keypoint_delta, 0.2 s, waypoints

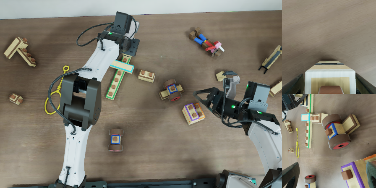R 214 778 274, -67 55 49, 58 81 -12, 74. L -49 850 534, 17 86 47, 94 -1 -33, 53. Camera 896, 0 94 35, 100 0 0

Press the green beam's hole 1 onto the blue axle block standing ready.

R500500500497496501503504499 L504510504495501501504501498
